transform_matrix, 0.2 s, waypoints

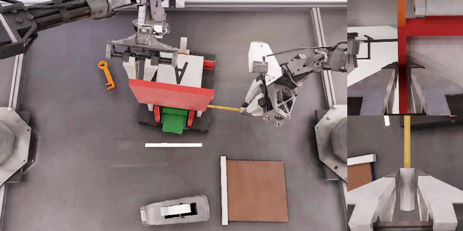R 67 -178 105, -24 56 -79, 92 -13 -37, 14. L 94 78 158, -83 12 -55, -14 -99 0, 8. Camera -161 14 798, 30 -2 -96, -1 -100 1
right matrix: 0.307 0.920 -0.244 0.067 0.821 -0.126 0.557 -0.178 0.482 -0.371 -0.794 0.105; gripper: 0.014
left matrix: 0.547 -0.142 -0.825 0.094 -0.081 -0.990 0.116 0.078 -0.833 0.003 -0.553 0.158; gripper: 0.008

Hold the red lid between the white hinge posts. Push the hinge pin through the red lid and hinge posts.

right matrix: 0.313 0.915 -0.254 0.067 0.826 -0.130 0.549 -0.163 0.469 -0.381 -0.796 0.098; gripper: 0.010
left matrix: 0.548 -0.141 -0.825 0.093 -0.082 -0.990 0.115 0.079 -0.832 0.004 -0.554 0.159; gripper: 0.000
